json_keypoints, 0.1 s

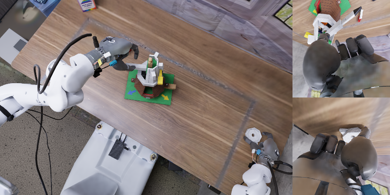R 584 -599 13, 26 21 -94, -64 77 -1, 82, tips -48 -121 238, -47 -220 239, -13 -152 139, 9 -147 136, 26 -157 126. L 555 47 289, 14 -35 -93, 94 34 2, 27, tips -35 140 238, -35 175 237, -12 143 142, 9 141 144, 23 151 131. Camera 318 -134 956, 20 11 -97, 48 -88 0
{"right": {"points": [552.2, -624.1, 126.0, 616.4, -637.7, 13.4, 551.0, -559.8, 12.7], "thumb": [-48.2, -121.5, 238.2], "index": [-47.5, -219.6, 239.1], "middle": [-13.5, -151.8, 139.2], "ring": [8.7, -147.2, 136.1], "little": [26.3, -157.0, 125.7]}, "left": {"points": [537.7, 89.1, 400.2, 576.9, 54.8, 289.6, 532.2, 38.8, 288.8], "thumb": [-35.4, 140.4, 237.5], "index": [-34.8, 175.4, 237.0], "middle": [-11.8, 143.5, 142.3], "ring": [9.2, 141.4, 143.8], "little": [23.3, 151.0, 131.4]}}

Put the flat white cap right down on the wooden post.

{"right": {"points": [553.3, -622.5, 121.8, 605.4, -620.1, 9.2, 564.7, -571.7, 9.1], "thumb": [-44.9, -129.7, 239.0], "index": [-44.8, -212.5, 240.3]}, "left": {"points": [537.6, 89.1, 400.1, 577.9, 55.2, 289.4, 531.2, 38.5, 288.7], "index": [-34.7, 175.0, 236.9], "middle": [-11.9, 143.5, 142.3]}}
